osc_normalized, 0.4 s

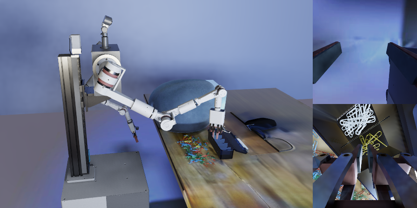R 672 -375 35, -1 -1 -100, 82 -57 0, 10. L 284 431 -336, 30 0 -95, 1 -100 0, 78. Base. Camera 26 -1959 873, 17 92 -34, 98 -18 0

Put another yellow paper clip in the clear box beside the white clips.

[-0.054, 0.024, 0.308, 0.002, 0.009, -0.054, 0.72, 0.000, 0.000, 0.000, 0.000, 0.000, 0.000, -1.00, 0.000, 0.000, 0.001]
